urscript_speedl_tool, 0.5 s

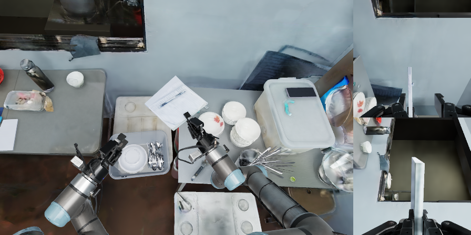R 102 758 397, -55 0 84, 0 -100 0, 13. L -137 739 281, 56 0 83, -1 -100 0, 48. Camera 1143, 7 89 46, 100 -8 0

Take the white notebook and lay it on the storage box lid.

speedl(in_tool([-0.296, -0.039, -0.075, 0.00, -0.32, 0.00]), a=5) # right
rq_move(254) # right
speedl(in_tool([0.000, 0.000, 0.000, 0.00, 0.00, 0.00]), a=5) # left
rq_move(115) # left
